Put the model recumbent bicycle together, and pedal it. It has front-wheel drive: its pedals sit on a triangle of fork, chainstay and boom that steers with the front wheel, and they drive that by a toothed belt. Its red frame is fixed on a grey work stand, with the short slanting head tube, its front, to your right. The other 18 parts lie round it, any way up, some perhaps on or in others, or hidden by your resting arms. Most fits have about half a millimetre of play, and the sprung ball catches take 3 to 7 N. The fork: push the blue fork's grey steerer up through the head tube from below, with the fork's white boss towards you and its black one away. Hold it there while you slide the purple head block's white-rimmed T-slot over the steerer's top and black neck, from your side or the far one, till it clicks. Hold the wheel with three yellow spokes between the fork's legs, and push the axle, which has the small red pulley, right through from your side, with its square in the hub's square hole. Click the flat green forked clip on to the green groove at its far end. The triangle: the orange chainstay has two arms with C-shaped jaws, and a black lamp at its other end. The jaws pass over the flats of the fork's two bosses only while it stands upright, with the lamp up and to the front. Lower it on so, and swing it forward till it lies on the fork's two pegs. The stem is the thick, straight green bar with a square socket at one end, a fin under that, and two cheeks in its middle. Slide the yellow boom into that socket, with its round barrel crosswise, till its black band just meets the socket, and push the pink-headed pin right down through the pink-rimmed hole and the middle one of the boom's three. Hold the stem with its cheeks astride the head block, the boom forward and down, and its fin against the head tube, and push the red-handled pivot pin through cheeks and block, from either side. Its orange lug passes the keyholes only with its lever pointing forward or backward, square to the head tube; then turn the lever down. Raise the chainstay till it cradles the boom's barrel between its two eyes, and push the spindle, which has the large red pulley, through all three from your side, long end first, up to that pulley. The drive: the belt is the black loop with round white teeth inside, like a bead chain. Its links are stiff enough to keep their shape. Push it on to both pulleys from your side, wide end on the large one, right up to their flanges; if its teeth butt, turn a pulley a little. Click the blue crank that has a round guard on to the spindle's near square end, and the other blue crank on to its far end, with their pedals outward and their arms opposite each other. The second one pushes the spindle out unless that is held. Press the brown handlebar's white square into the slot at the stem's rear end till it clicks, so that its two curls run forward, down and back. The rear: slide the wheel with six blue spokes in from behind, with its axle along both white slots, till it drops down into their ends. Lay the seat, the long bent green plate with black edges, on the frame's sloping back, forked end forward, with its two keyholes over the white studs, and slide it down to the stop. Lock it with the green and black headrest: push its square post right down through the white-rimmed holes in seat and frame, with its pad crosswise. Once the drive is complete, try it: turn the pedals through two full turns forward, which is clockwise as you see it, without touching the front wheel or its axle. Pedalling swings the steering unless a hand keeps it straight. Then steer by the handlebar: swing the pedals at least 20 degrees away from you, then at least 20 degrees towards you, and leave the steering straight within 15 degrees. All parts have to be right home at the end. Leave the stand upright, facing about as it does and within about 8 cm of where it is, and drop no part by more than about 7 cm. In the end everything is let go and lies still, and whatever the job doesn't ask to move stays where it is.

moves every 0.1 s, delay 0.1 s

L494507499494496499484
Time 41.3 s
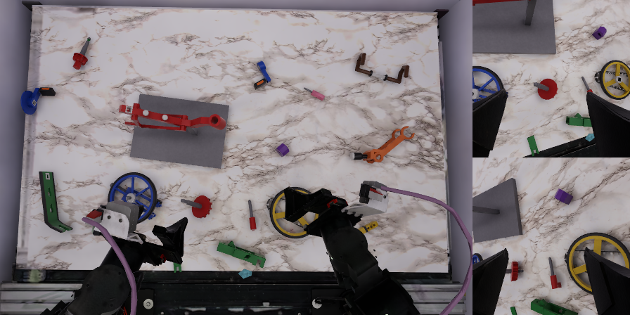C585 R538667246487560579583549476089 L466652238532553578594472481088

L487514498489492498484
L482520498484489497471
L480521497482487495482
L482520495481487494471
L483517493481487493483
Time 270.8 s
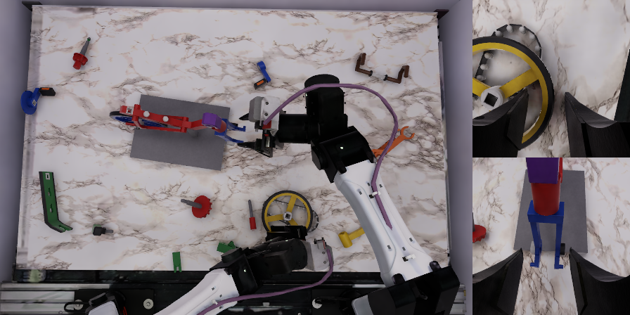C585 R503669280407535509510500600054 L539705216571570511514501401038

hold
hold
L499500500500500500463
L499500500500500500463
L499500500500500500475
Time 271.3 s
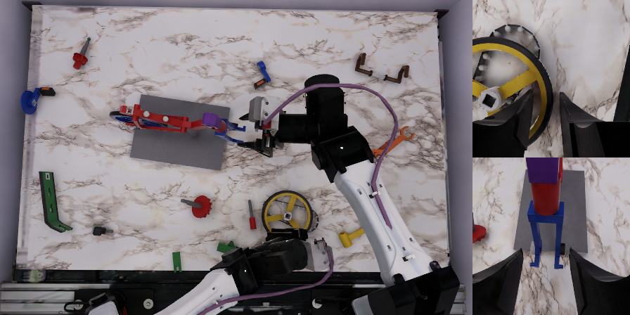C585 R503669280407535509510500600054 L539705216571570511514501401014

L499500500500500501488
L499500500500500501488
L499500501500500501488
hold
hold
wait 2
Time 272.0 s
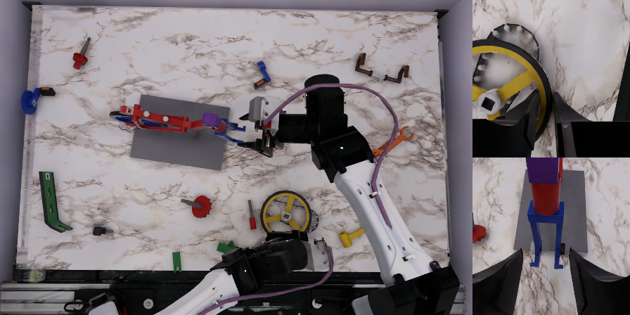C585 R503669280407535509510500600054 L539706215570570511514501401014

hold
R515498497498507498500 L500485501
R529496494497513497500 L500472500
R530494494497513497500 L499471500
R536479496501516497500 L502467506503496493490
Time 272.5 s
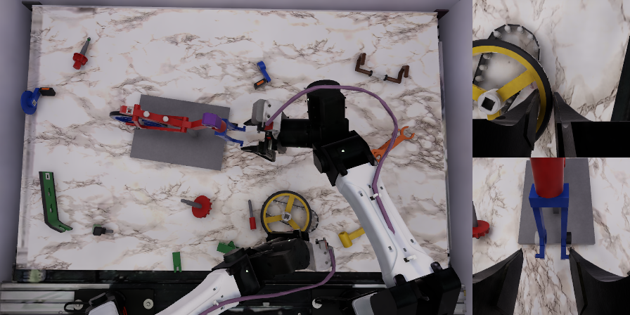C585 R509674276409540513517508598054 L539704216569572510514501401014

R537471497503517497500 L504464511505492488490
R530478495502515497500 L505466512505491487490
R534480494501517496500 L506465515506488484490
R537483494500518496500 L507466518506486482490
R532489494499516496500 L505471516505487484490
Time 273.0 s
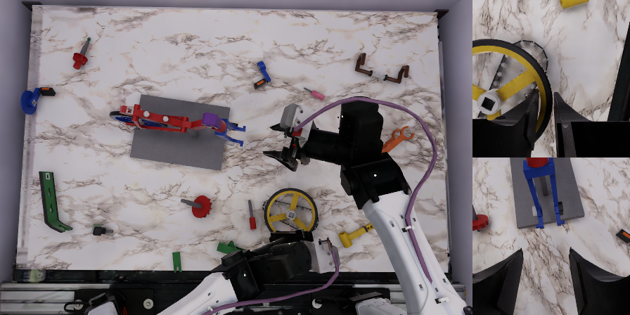C585 R520667274415543529535507593054 L542697218574565517520502402014

R537486494499517496500 L507467518506486482490
R539485492498518495500 L508462520507485480490
R534490491497516496500 L507463518507486482490
R538489489496518495500 L507460518507486480490
R539489488496518495500 L508458519507485479490
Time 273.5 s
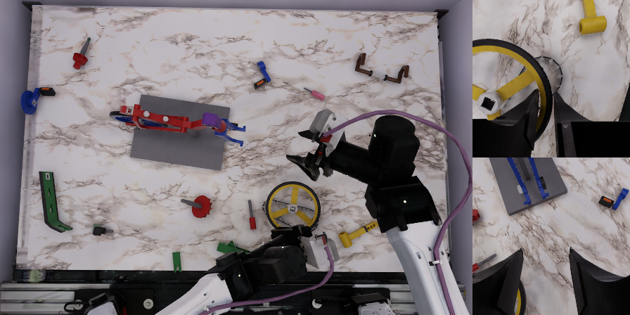C585 R533663272423547543552506585054 L544693223579554529532504405014

R533493489496516496500 L506462516506487481490
R538492488496517495500 L506460517507486480490
R539492487495518495500 L507458518507485478490
R534494488496516496500 L504463515506487481490
R538493487496518495500 L504463516506486480490
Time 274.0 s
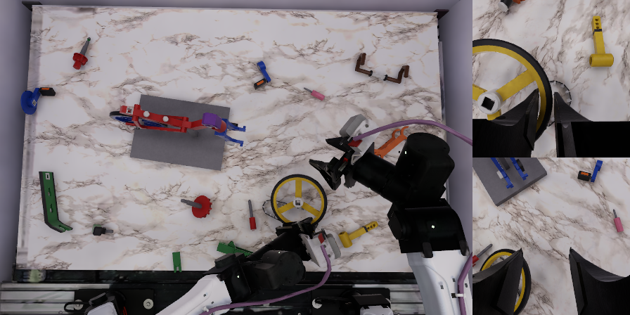C585 R545660268435552555568507573054 L548685228582539542544503410014

R540493485495518495500 L504463517506485479490
R534494488495516495500 L502469515505486482490
R538493487495517495500 L503471516505486481490
R539491486496518495500 L503474517505485481490
R533490488497515496500 L502480515504486484490
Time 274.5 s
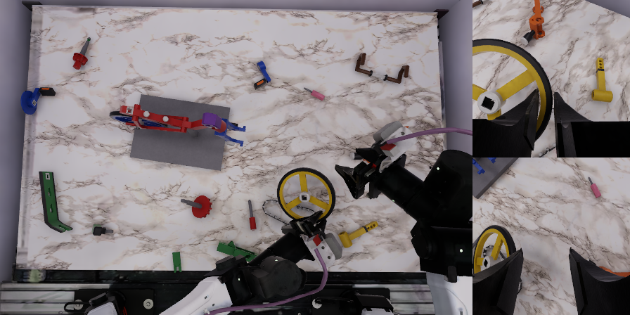C585 R560659263451560563582508556054 L551675234581519555556499417014

R538485488498517495500 L503478516504486483490
R539484488498518494500 L504472517505485481490
R534485490498515495500 L504470516505487482490
R538482490499517494500 L505466517506486480490
R540481488499518494500 L505462518506485478490
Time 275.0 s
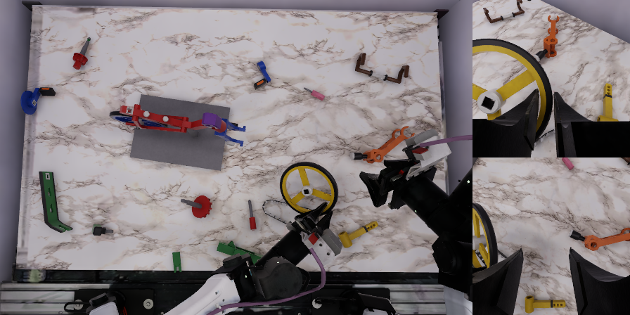C585 R573657259467565568592506539054 L553672238575507566566496425014

R535482490499515495500 L504465515505487480490
R538481488499517494500 L504466516505487479490
R539481487498518494500 L502465516505486479490
R533483489499515494500 L501468514505488481490
R538481488499517494500 L501468514505487481490
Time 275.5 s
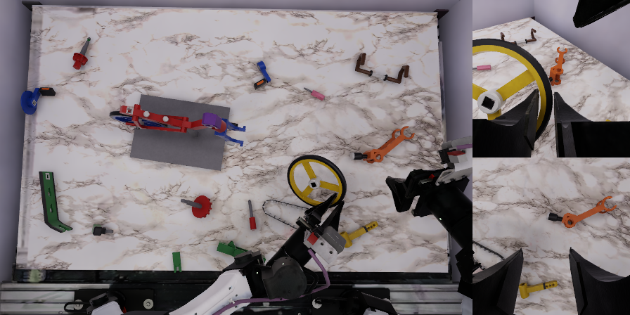C585 R587654255485570570598503519054 L557664244565490575574487434014

R540481487498518493500 L501468514506486480490
R534482488499515494500 L500470513505488483490
R515484493499505498494 L500470514506487482490
R494488497499493504494 L499470515506486482490
R481488500499485507488 L498473512505488484490
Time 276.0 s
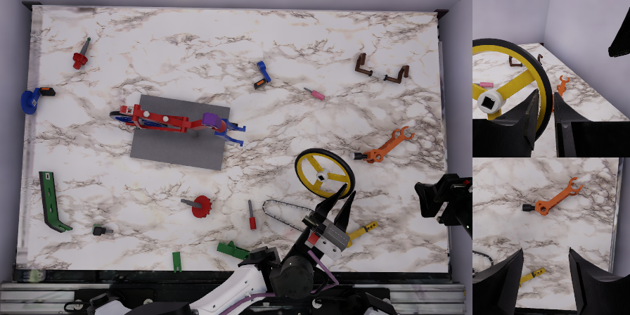C585 R596651251496572569600500505049 L560656249552475582579476443014

R474489503499480510492 L496483506503492489490
R470491503499478511488 L492491501502495495490
R468491502500477512493 L493492499501497496490
R467490501500476512493 L495494499501498497490
R466489500501475512500 L496495498
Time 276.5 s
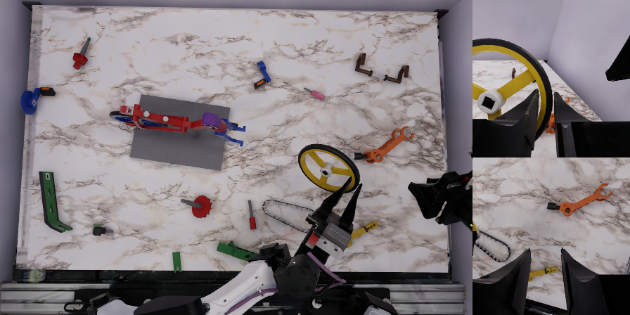C585 R588649252473572564596514525035 L559653251544469584580471447014

R466488501501475512500 L497496498
R465489500501475513500 L498498499
R463488500501474513500
R461488499501474514500
R462488498501475514500
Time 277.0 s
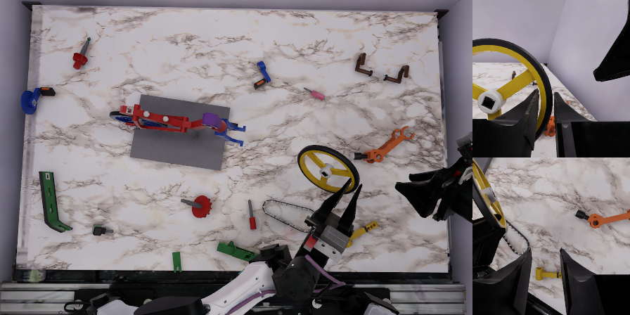C585 R579647254449567554584527547033 L559651251543468584580470448014

R465489497501477513500
R470489496501480511500
R477490496502485509500
R479490496502488508500
R480490496502489507500
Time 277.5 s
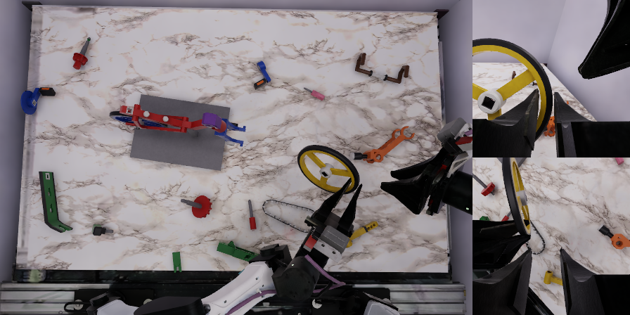C585 R572646254433561542571535561033 L559651251543468584580470448014

R480490498502488507500
R480490499501488508500
R481491499501488508500
R483492498501490507500
R485492497501492506500
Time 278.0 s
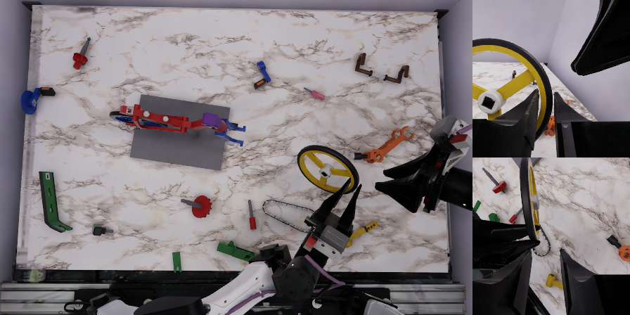C585 R568646254428558537564538566033 L559652251543468584580470448014

R487491497501494505500
R489491498502495504500
R490492499502496504500
R491493499501496504500
R491493499501496504500
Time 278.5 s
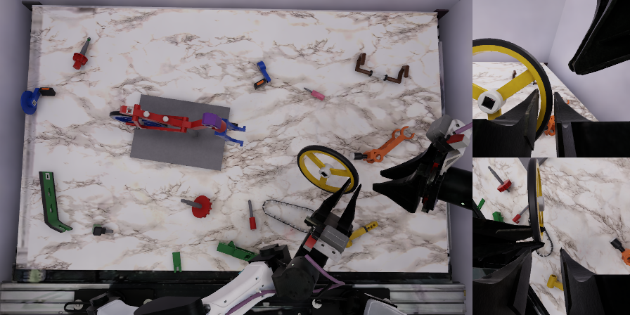C585 R567645254425557534561539569033 L559652251543468584580470448014

R492494499501497503500
R495496499501498503500
R497498498
hold
hold
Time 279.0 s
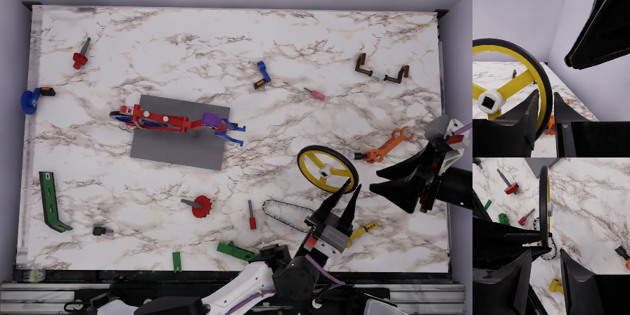C585 R564643254422554533558540571033 L559652251543468585580471448014

hold
L500498499
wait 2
L500498500
L500498500
L500498500
L500498500
L500498500
hold
L500498499
L500498499
hold
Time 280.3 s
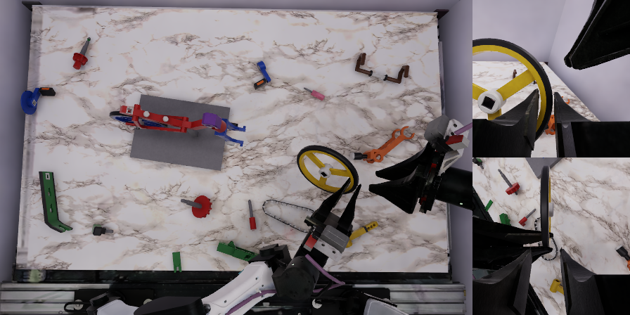C585 R564644253422554532558541571033 L559652251543468585580471448014

hold
R493504503500501499492 L500498500
R487507505500501499492
R484509506501501499494
R483506508
R488505509503501498500
R491504509502502497500
